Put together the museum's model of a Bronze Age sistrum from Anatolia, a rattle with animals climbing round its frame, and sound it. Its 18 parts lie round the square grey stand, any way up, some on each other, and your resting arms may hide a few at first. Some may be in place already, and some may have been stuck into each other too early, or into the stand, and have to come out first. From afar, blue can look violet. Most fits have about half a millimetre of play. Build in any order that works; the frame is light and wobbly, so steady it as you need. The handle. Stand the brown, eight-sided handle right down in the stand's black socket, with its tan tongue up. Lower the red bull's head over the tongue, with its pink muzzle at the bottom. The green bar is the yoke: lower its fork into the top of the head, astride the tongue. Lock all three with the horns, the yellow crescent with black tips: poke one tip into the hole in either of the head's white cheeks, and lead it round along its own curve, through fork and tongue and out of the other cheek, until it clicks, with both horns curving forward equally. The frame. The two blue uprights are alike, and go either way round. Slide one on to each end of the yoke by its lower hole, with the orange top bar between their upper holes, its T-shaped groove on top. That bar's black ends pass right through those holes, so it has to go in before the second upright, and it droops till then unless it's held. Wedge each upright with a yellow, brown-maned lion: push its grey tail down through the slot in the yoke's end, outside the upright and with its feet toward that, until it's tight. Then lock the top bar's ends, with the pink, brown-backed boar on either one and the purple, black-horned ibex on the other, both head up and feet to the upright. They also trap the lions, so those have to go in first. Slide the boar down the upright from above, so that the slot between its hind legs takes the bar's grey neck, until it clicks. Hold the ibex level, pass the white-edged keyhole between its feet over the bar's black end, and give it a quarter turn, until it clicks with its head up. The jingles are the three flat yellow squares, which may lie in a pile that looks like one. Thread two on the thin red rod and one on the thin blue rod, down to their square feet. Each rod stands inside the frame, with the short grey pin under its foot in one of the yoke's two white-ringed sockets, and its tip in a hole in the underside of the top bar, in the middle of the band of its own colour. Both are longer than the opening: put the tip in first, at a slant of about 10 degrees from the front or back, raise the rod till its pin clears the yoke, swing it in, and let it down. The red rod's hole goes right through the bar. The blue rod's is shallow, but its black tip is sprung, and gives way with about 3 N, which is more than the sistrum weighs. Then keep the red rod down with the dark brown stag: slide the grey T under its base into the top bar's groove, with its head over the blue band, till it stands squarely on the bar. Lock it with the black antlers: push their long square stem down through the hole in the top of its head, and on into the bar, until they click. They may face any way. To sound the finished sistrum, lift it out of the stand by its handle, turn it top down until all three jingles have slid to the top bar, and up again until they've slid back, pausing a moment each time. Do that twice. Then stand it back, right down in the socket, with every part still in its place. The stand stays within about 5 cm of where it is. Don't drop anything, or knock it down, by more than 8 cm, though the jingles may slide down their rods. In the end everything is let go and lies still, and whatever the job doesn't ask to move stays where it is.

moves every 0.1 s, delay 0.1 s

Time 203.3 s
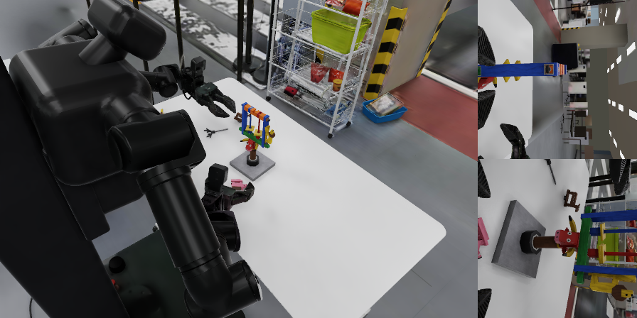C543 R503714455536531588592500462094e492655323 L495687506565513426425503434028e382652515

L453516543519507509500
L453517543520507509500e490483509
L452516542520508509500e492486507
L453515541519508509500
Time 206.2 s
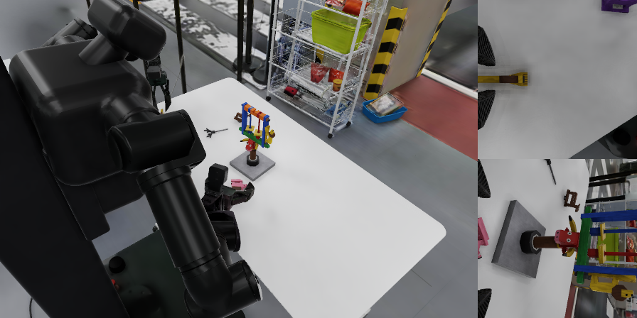C543 R503714455536531588592500462094e492655323 L419727564504597475401501485028e372633524

L499502499
L499501500499500501472
L499501500499500501472
L501500501500500500481
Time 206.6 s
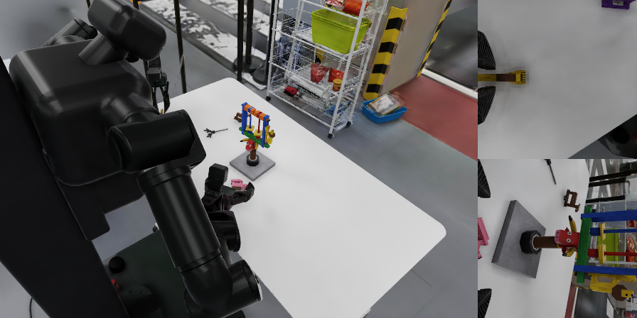C543 R503714455536531588592500462094e492655323 L419728563504597475401500486013e373634524

L500499501500500500494
L500500500500500500494
L499500500500500500494
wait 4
L500493501
L500487503
L505475500498499499494
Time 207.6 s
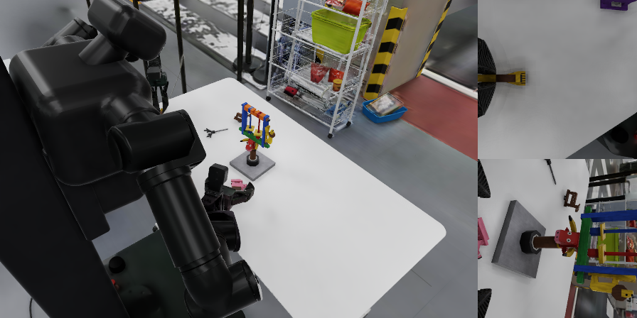C543 R503714455536531588592500462094e492655323 L419727564503597474401500486007e373633524

L511465495496498497494
L525467484489496493494
L536473473483494491494
L547477468479492489494
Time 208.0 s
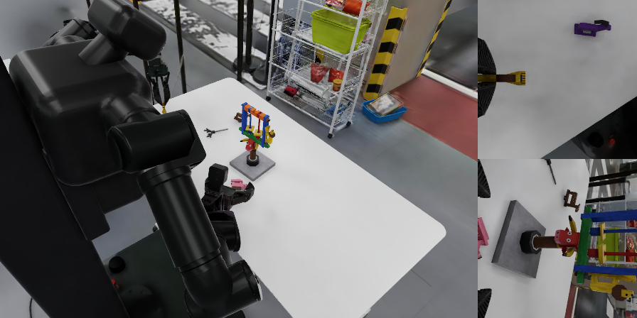C543 R503714455536531588592500462094e492655323 L426714558511592463402504481007e372631525

L550477467477491488494
L551478466477491487494
L550477466477491488494
L549478465476491488494
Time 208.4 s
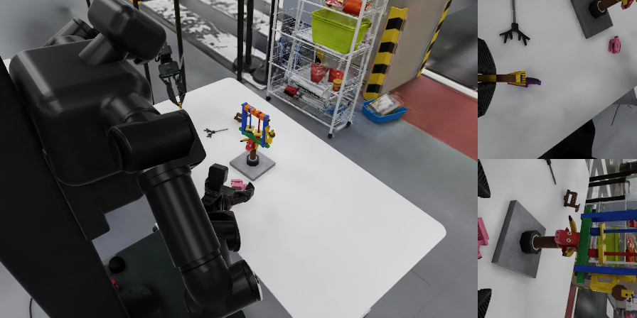C543 R503714455536531588592500462094e492655323 L446704544532571437407512466007e378638523

L550478463476492488494
L549479462476492488494
L549477463476492487494
L548478463476492488494e507519488
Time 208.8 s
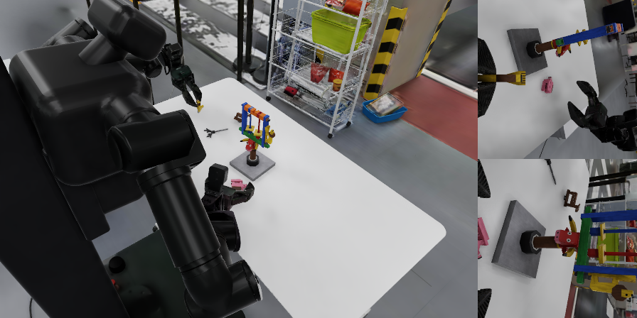C543 R503714455536531588592500462094e492655323 L467695529551538423415513449007e382646520

L548477463476491488494e508520485
L547480461476493489494
L547479460476493488494
L544481465480493489494
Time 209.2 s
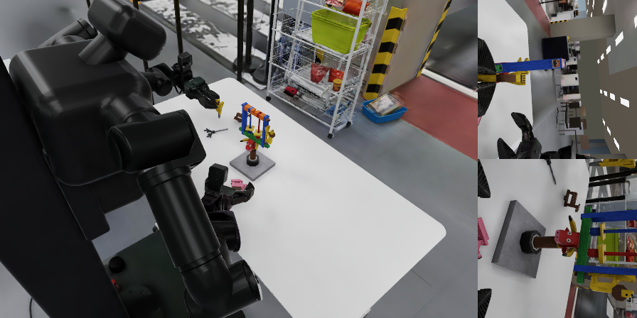C543 R503714455536531588592500462094e492655323 L487685514565501424424506435007e386655513

L538486468483494491494
L527493477490497495494
L517499483496499498494
L508500493
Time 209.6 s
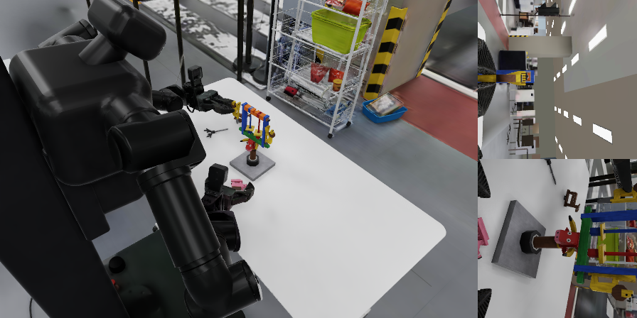C543 R503714455536531588592500462094e492655323 L501681503569479431429500429007e392662505

L503500497
hold
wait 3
L500501501499501498494
L498502502497502497494
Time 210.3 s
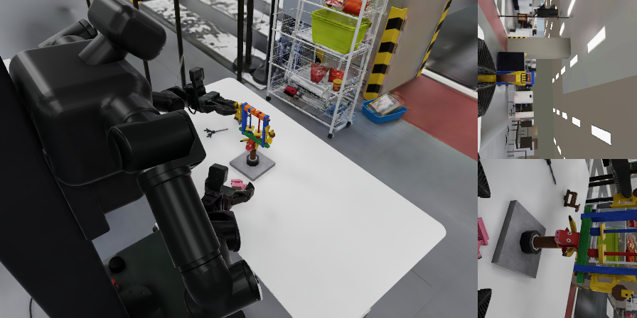C543 R503714455536531588592500462094e492655323 L502681502569478431429500430007e393663504

L502502501
L505501500
L505500498
L503500499
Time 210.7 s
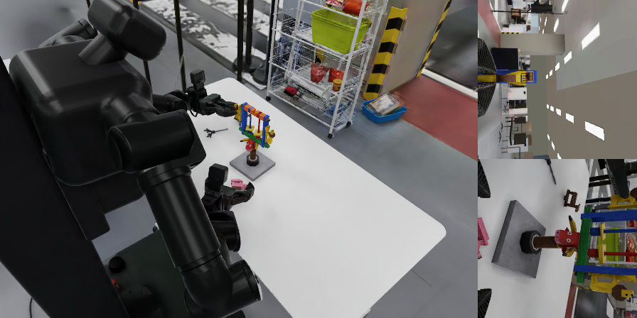C543 R503714455536531588592500462094e492655323 L502682501567475430428500431007e397664503

L503501498
L504502497
L504502496
L503501498
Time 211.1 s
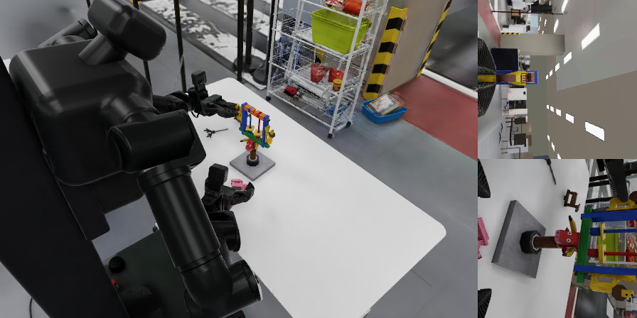C543 R503714455536531588592500462094e492655323 L503682500567475430428500431007e398664502

hold
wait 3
L500501500
L500502500501500501494
L500503500
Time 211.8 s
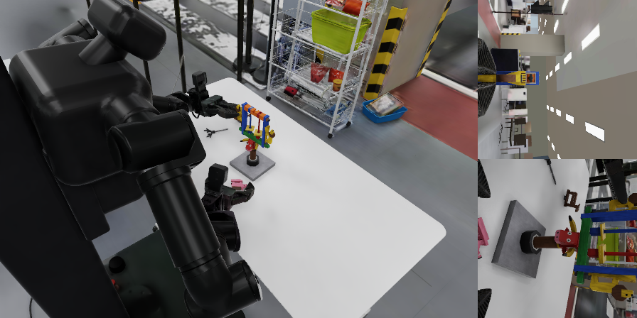C543 R503714455536531588592500462094e492655323 L504683500568475430428500430007e398665502

L500503500
L500504500
L500504499
L500502500
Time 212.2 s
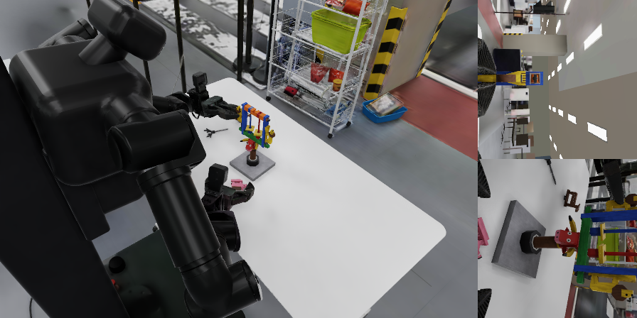C543 R503714455536531588592500462094e492655323 L504684500568476430428500430007e399665502

hold
hold
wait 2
L500503499
L500506499
